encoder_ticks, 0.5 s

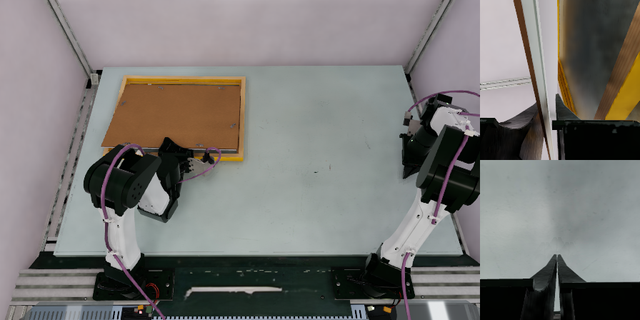R joints -25 116 82 -54 -1 -14, 313 -457 28, 5 -1 -100, -19 -98 0, 0. L joints -21 113 23 79 -17 86, 407 245 65, 98 -5 -20, -20 1 -98, 8. Camera -175 19 946, 50 1 -86, 0 -100 -1
1769,3367,2983,1433,2041,1892,0,1810,3338,2306,2943,1855,3029,8

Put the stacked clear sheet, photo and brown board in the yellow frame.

1769,3367,2983,1433,2041,1892,0,1829,3356,2358,2877,1886,3043,0
